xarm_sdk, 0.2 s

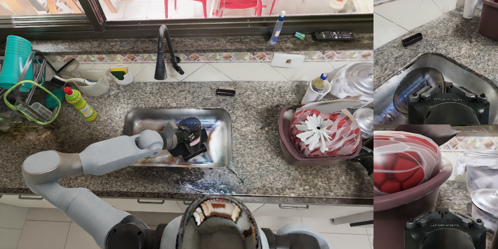R 454 -596 83, 90 26 -34, 28 -96 0, 0. L 476 57 95, 48 -60 -65, -78 -63 0, 8. Camera 2 19 1116, 45 8 -89, 4 -100 -7
right.set_servo_cartesian([454.2, -595.7, 83.2, 179.8, -70.0, 16.5])
right.set_gripper_position(0)
left.set_servo_cartesian([475.9, 57.4, 94.8, 179.6, -49.8, -50.6])
left.set_gripper_position(66)

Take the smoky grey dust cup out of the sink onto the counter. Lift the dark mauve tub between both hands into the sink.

right.set_servo_cartesian([455.2, -561.9, 91.0, 180.4, -70.5, 22.4])
left.set_servo_cartesian([471.9, 58.2, 122.1, 179.3, -49.8, -50.4])
left.set_gripper_position(0)
